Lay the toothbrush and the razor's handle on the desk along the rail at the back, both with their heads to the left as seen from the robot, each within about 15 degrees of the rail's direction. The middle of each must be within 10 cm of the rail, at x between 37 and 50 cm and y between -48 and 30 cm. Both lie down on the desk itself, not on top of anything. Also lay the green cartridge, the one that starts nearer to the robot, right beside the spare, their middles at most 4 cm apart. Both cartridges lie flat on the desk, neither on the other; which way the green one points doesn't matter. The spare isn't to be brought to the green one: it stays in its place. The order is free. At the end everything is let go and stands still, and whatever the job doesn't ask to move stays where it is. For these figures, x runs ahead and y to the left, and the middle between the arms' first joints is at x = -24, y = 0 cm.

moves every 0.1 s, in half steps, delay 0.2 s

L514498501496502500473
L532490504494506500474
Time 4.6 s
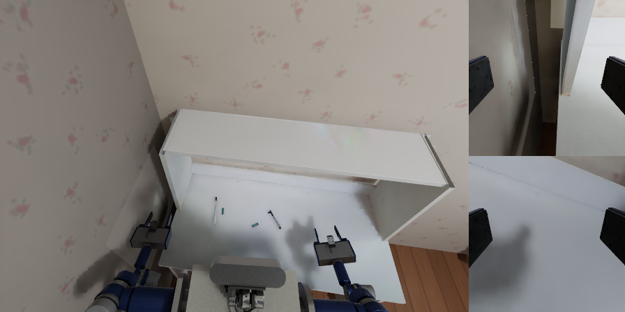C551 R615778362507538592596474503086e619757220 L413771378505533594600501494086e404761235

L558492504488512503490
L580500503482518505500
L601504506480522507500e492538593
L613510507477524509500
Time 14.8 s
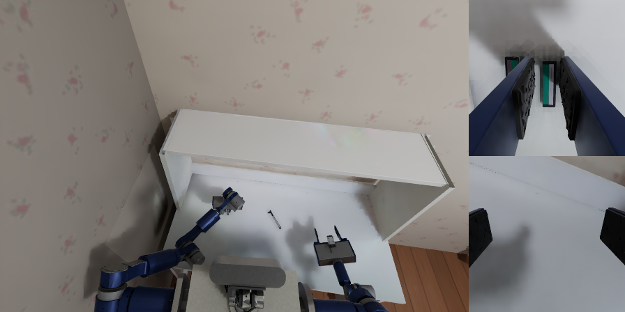C551 R615778362507538592596473503087e619757220 L495808402499598520600501498018e454741328

L500494500
L500486500
L494474500500500500540
L486466501500500500540
L462458502502500498519
L442452504504500498500
L436466502
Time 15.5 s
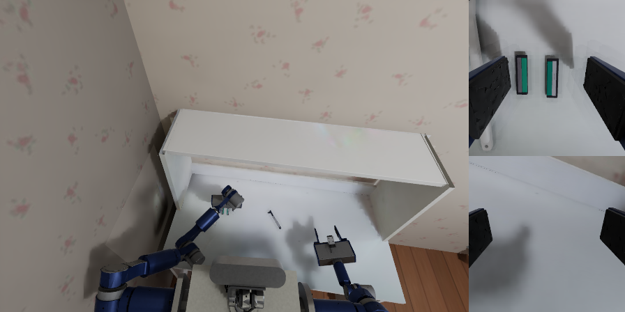C551 R615778362507538592596473503087e619757220 L493802402500598521600500498058e454741328

L440478502504500500500
L456496501
L468510500
L484512501
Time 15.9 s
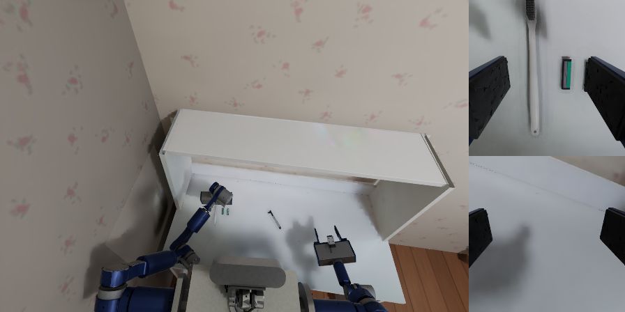C551 R615778362507538592596473503087e619757220 L480795403501597524600500498059e448747327

L494508500
hold
hold
hold
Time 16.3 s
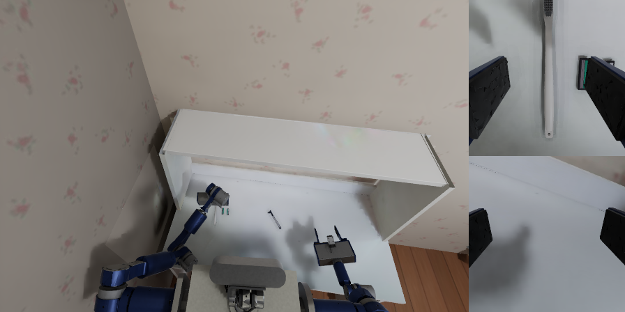C551 R615778362507538592596473503087e619757220 L477797402500597523600500498059e446748327

hold
L502510498488500501471
L504520494474498500471
L504526498474498500488
L504532498478498501500
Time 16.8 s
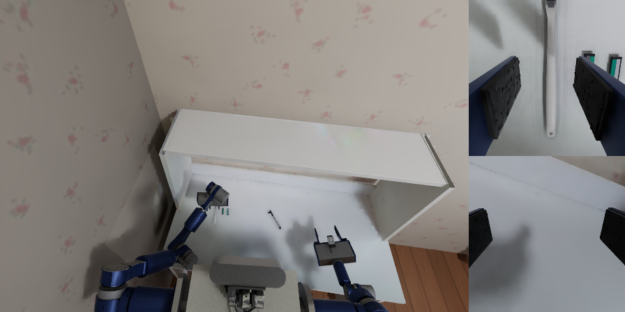C551 R615778362507538592596473503087e619757220 L477800401500599513600500499033e446745330

L502530498484498501500
L502526500488498501500
L502520502494500500500
L502514502
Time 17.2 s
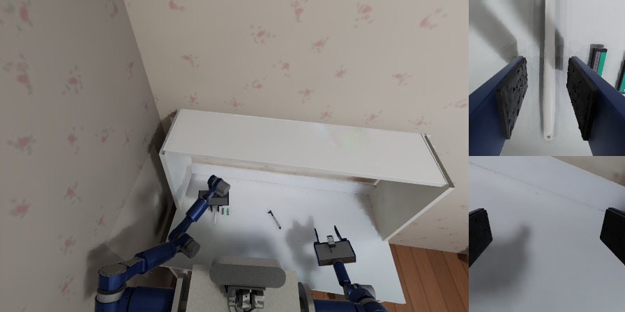C551 R615778362507538592596473503087e619757220 L477806401499600501600501500030e447737335

L500510500
L500508500
L500504500500500500470
L500500500500500500470
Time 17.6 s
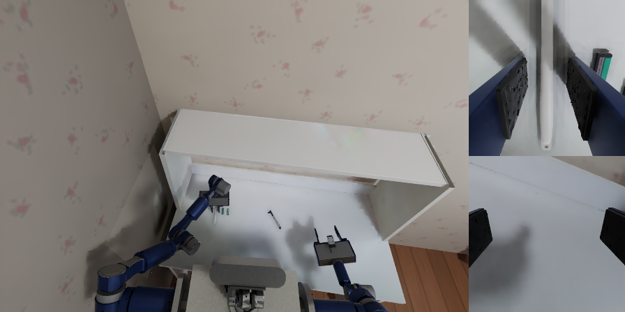C551 R615778362507538592596473503087e619757220 L478809401499600500600501500030e448735337

L500500498500500500490
L500500500500500500490
L500500500500500500490
hold
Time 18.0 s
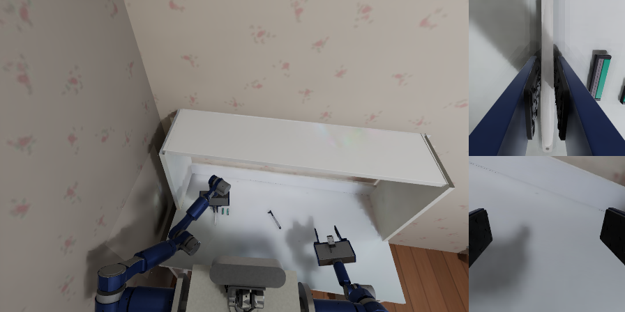C551 R615778362507538592596473503087e619757220 L478809401499600500600501500010e448735337

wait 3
L500490502500498500490
L500480504500496500490
L499472514504486498490
L497466524508476498490
L494468534512468497490
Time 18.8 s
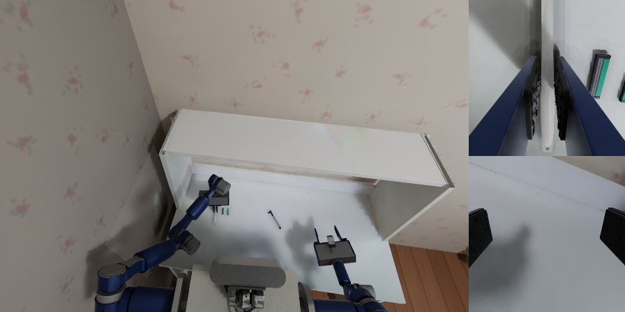C551 R615778362507538592596473503087e619757220 L478807402500600500600500503010e448734337

L495468542514462495490
L495476546514458493490
L495480548516454493490
L493486547515454491490
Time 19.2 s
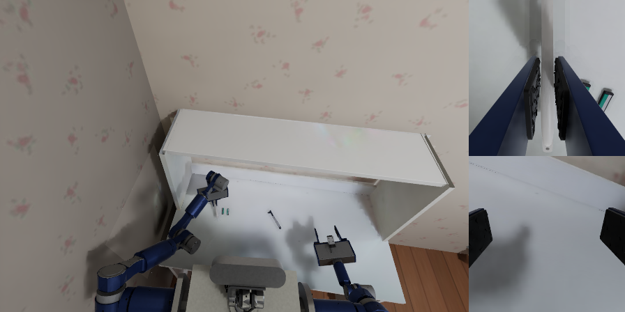C551 R615778362507538592596473503087e619757220 L476800410501600510595496532010e448734337

L495490548515456489490
L493494549513456489490
L493496549513456487490
L495500548515456485490
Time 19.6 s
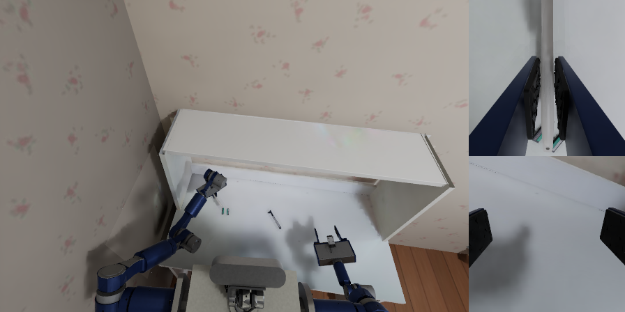C551 R615778362507538592596473503087e619757220 L475798420503598521580485559010e448733337

L495504546513456485490
L493508549513456483490
L493510549513458483490
L493516547513462483490
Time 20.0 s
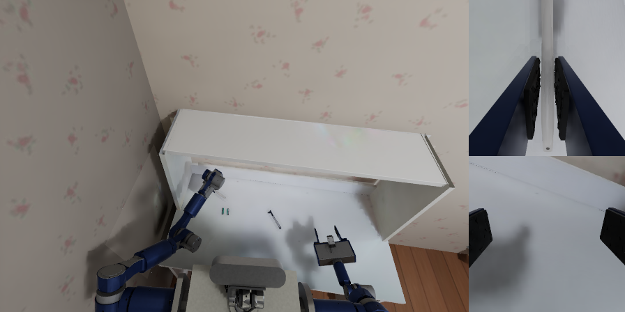C551 R615778362507538592596473503087e619757220 L474799430504595532553471580010e448733337

L495520542513464483490
L494524534509470485490
L496524526507478488490
L497522518506486492490
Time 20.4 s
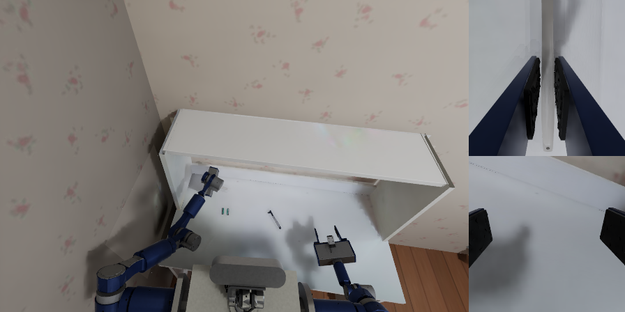C551 R615778362507538592596473503087e619757220 L473803440505590543521457588010e447733338

L499524510502492496490
L498518506
L498508506
L500504502
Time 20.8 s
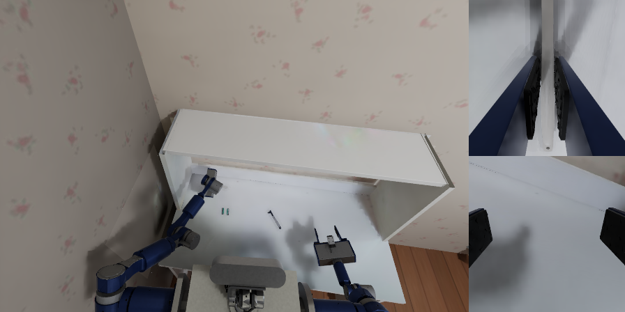C551 R615778362507538592596473503087e619757220 L473807442506589545513455588010e447732339

hold
hold
hold
R490496505494498502474 L500498500502500500514
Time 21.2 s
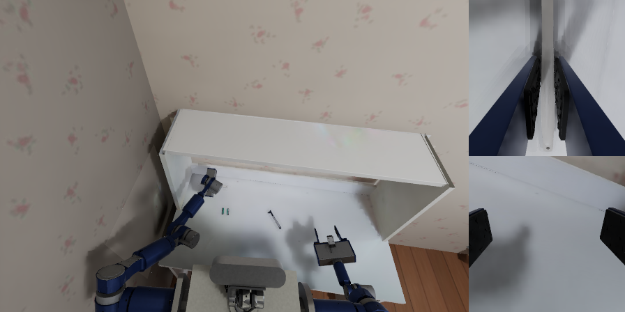C551 R615778362507538592596473503087e619757220 L473807443506589546513454588010e446731340

R481494509488496503474 L500496500502500500514
R461496520478492505490 L500498498500500500507
R445506525470488508500
R428510536462484508500 L500492500
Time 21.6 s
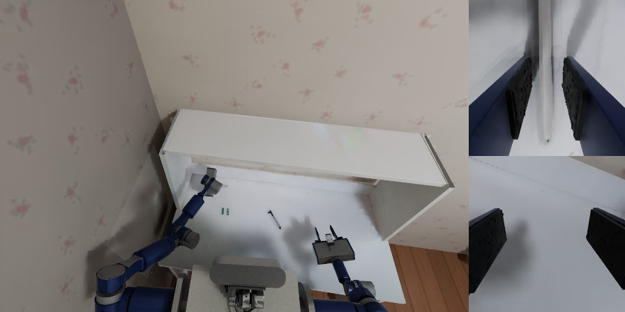C551 R612778364504545589597476507063e620761227 L472807444506588547512453587023e446732339

R414518541452484509500 L500486500
R411520546452484505500e457526717 L497474490500500500516
R409522546452484501500 L497462482500500500516
R408526544452484497500 L491452458500500500505
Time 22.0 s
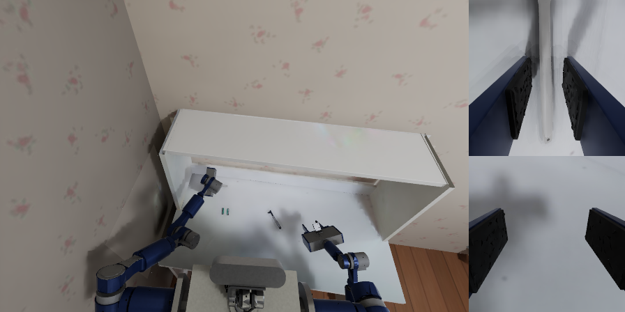C551 R596782371493570571596486524062e619769261 L472805443506588546512453588029e447733338

R413526545452486495500 L488442441
R414530541453488491500 L488452431
R420528539455488489500 L488458433
R432528530461490488500 L489482451
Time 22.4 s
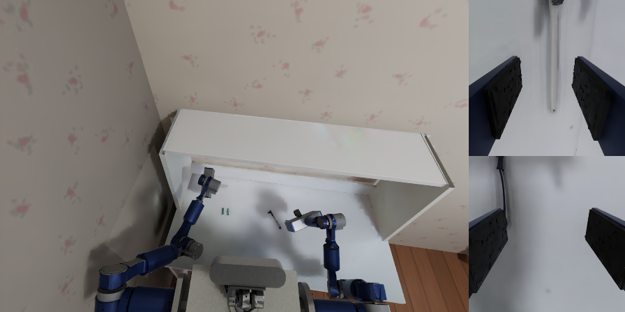C551 R576791380490593535593496537062e604763301 L470793432506588546512453587039e451741329

R443524525469492490500 L494500468
R459524519477494491500 L497504484
R473518514486496493500 L498502494
R484512507492498496500
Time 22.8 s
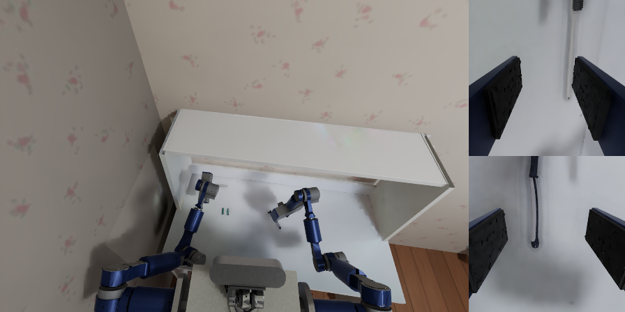C551 R565796385495599512590500543062e594752317 L469791425506589546512454588039e453746323

R492508504
R496504500
hold
hold
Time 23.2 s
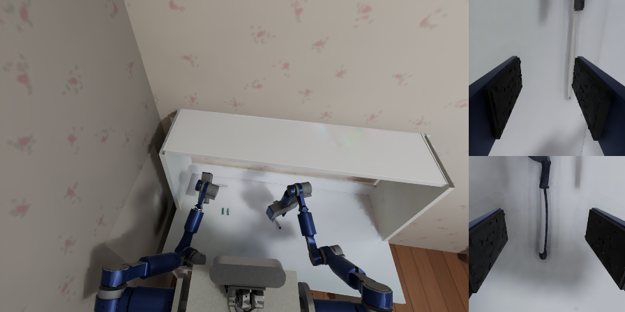C551 R562799387497600507590500544062e590748321 L469791425506589546512454588039e453746323

hold
R498508504496500498477
R494518506492500496477
R492526506492500496491
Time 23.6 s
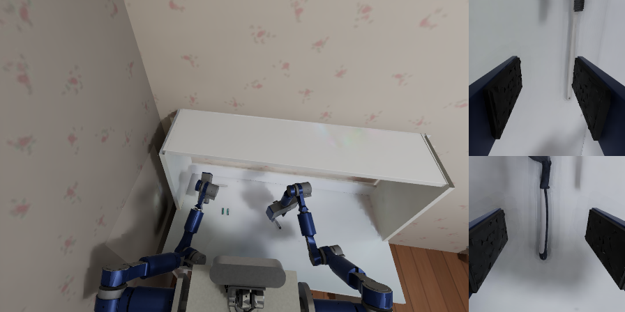C551 R562800387498600505590500544047e589747322 L469791425506589546512453588039e453746322

R494530504494502496500
R496528504
R496528504496500498500
R498522502
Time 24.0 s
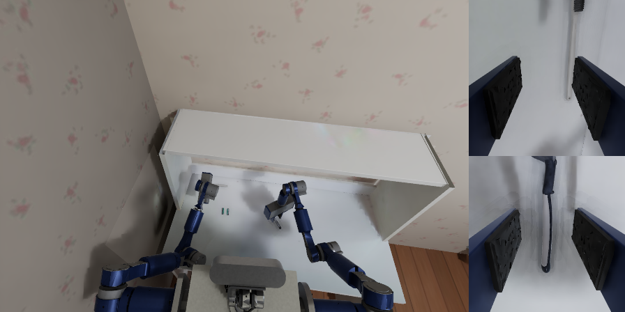C551 R561806388500600501590500543040e587745324 L469791425506589546512453588039e453746322

R500514500
R500508498
R500506500
R500504500500500500461
